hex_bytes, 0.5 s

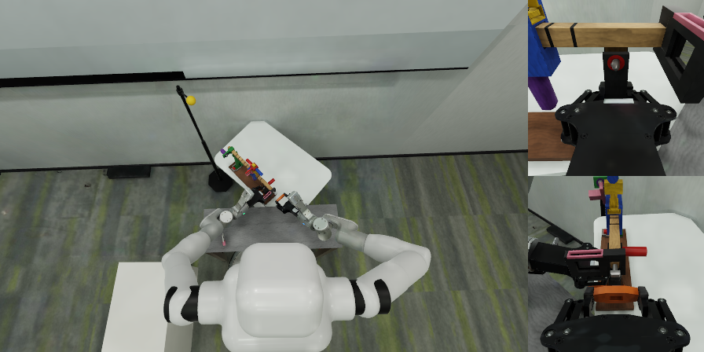R 64 1188 366, -58 50 64, 74 -1 67, 47. L -13 1264 442, 71 26 65, 68 0 -74, 24. Camera 1368, -2 93 38, 100 2 0

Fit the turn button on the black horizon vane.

84B80287F8177FA7F9F4D800800800800800800FFF
